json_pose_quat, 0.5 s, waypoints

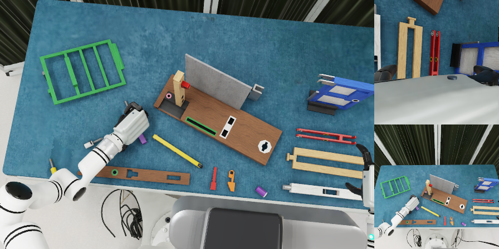R 335 -416 195, 51 30 -81, 84 2 54, 103, tips -7 43 132, -7 162 139, -15 90 84, -33 89 79, -52 94 76. L 455 227 20, 61 37 -70, 53 -85 2, 36, tips -7 64 136, -5 122 143, 6 84 87, 23 85 82, 42 91 79. Camera 202 15 1118, 21 2 -98, 10 -99 0
{"right": {"position": [0.335, -0.416, 0.195], "rotation": [0.094, 0.635, 0.707, 0.296], "gripper": 0.103, "thumb": [-0.007, 0.043, 0.132], "index": [-0.007, 0.162, 0.139], "middle": [-0.015, 0.090, 0.084], "ring": [-0.033, 0.089, 0.079], "little": [-0.052, 0.094, 0.076]}, "left": {"position": [0.455, 0.227, 0.020], "rotation": [0.100, -0.885, -0.256, -0.376], "gripper": 0.036, "thumb": [-0.007, 0.064, 0.136], "index": [-0.005, 0.122, 0.143], "middle": [0.006, 0.084, 0.087], "ring": [0.023, 0.085, 0.082], "little": [0.042, 0.091, 0.079]}}

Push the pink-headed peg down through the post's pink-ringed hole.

{"left": {"position": [0.463, 0.231, 0.008], "rotation": [0.098, -0.885, -0.251, -0.378], "gripper": 0.034}}
